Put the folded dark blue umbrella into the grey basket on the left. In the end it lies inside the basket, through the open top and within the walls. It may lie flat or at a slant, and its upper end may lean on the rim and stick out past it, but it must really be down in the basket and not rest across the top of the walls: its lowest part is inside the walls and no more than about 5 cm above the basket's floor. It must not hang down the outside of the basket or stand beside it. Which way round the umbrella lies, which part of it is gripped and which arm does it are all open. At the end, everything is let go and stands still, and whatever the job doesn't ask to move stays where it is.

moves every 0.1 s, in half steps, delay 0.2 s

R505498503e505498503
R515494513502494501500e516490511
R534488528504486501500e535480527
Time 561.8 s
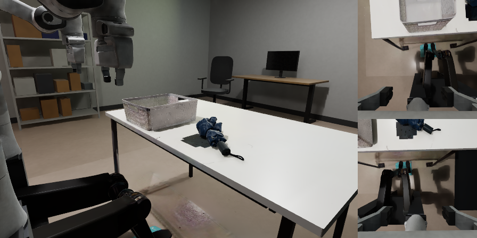C516 R452520406498600498558499419078e356445340 L381519508499600501557502418078e284445442

R558482550506476502500e561468545
R585482571508468506500e593456569
R611488593510460507500e625450591
R635498610510454510500e653450610
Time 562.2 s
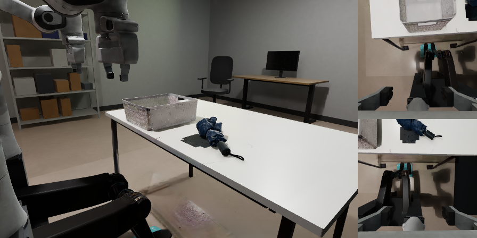C516 R457516410501600501566500424078e361443343 L381519508499600501557502418078e284445442

R656512622512450508500e676460626
R671528632512446508500e692476634
R684546639514442505500e703496640
R689564642515440503500e708520638
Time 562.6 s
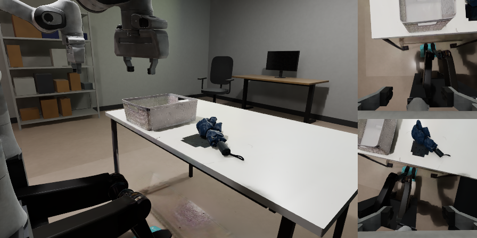C516 R476514425500600508582505443078e379438355 L381519508499600501557502418078e284445442

R689584642518440502500e708546636
R685600637517440500500e703570628
R679616628518442498500e693590618
R669628618519446496500e680608605
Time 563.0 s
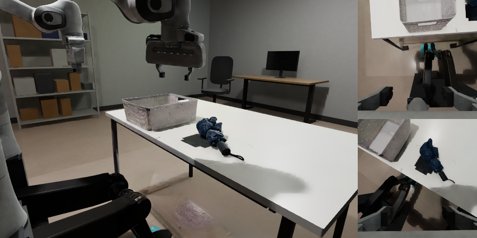C516 R501523444497599515595507471078e405441373 L381519508499600501557502418078e284445442

R655634607521448495500e665620592
R638636593521452495500e645626578
R620630580519458494500e626626565
R602620568517464492500e603620551
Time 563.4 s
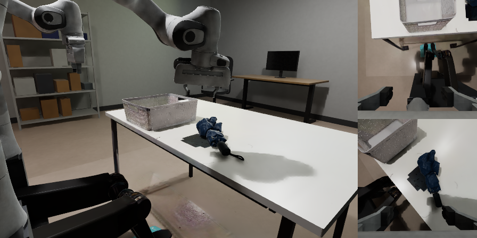C516 R523543458495597522600505499078e428455387 L381519508499600501557502418078e284445442

R582602557516470494500e583608538
R564580544515476496500e564588527
R545552533512484496500e544564518
R529526522509490497500e526538508
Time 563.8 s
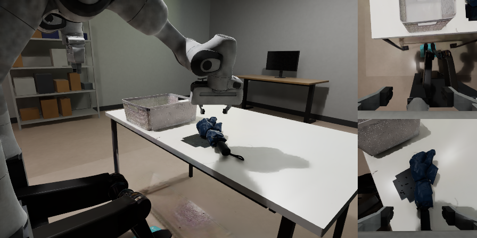C516 R536560465494596526599502515078e441469394 L381519508499600501557502418078e284445442

R515508517508494498500
R507498515507496500500
R505498511506498502500
R502500508506498502500
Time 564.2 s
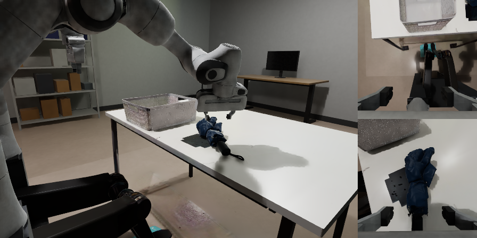C516 R539563467495596528598500519078e444474395 L381519508499600501557502418078e284445442

R501504506
R501506506
R501506503
R501504503
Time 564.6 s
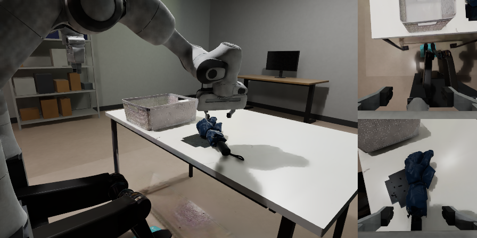C516 R539563467494595530598500519078e445474395 L381519508499600501557502418078e284445442

hold
hold
hold
hold
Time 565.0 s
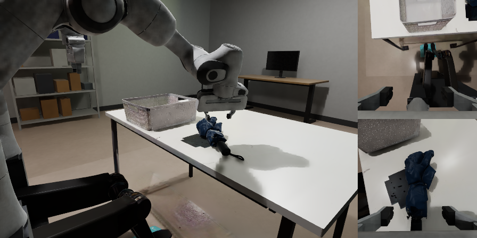C516 R539564468494595531598500519078e445475395 L381519508499600501557502418078e284445442

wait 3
R499526509
R498550518498498499500
R497574525
R498590530
R502588533
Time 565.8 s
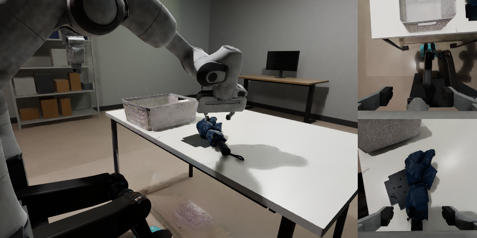C516 R538568469493595530598501520078e446478396 L381519508499600501557502418078e284445442

R502582533
R502564528
R505548525
R505532518
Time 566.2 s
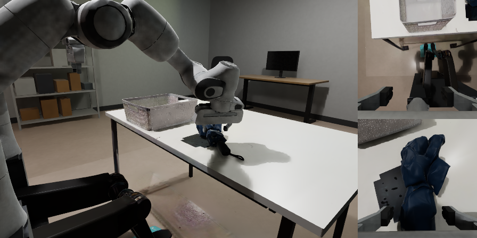C516 R537581472492595530598502520078e449484399 L381519508499600501557502418078e284445442

R504520515
R504512512
R505506511
R503504509
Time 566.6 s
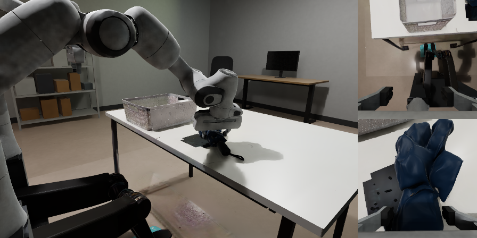C516 R537586474492595530598501520078e450488400 L381519508499600501557502418078e284445442

R503504509
R502504508499502497493
R502504508499502497493
R502502508
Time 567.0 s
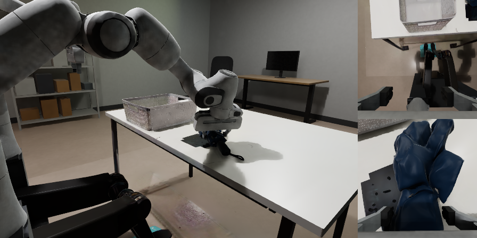C516 R538586474492595530598501521073e450489400 L381519508499600501557502418078e284445442

R502502508
R502502508
R503502507
R502502504
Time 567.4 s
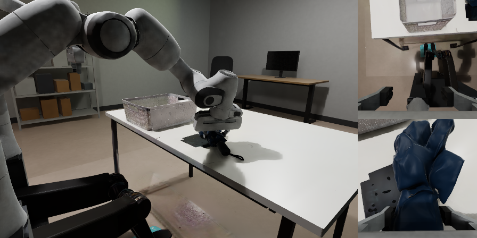C516 R538586475493595530598501521069e450489401 L381519508499600501557502418078e284445442

R502502501498502499460
R501500498498502499460
R502500497498502499460
R502500497498502499460
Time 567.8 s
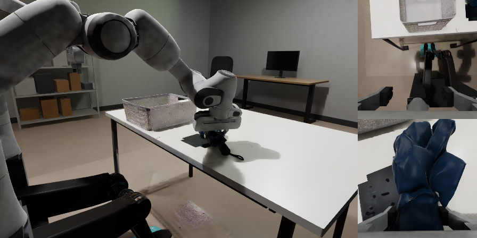C516 R538586476493595531598500520061e450489401 L381519508499600501557502418078e284445442

R502500497498500499460
R499452497
R497404501
R485360511
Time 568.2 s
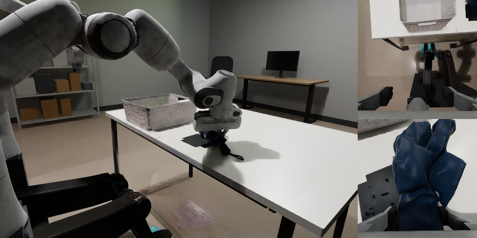C516 R538586476494595530598500520061e449488401 L381519508499600501557502418078e284445442

R471326521
R467356516
R471404504
R477456491495498504490
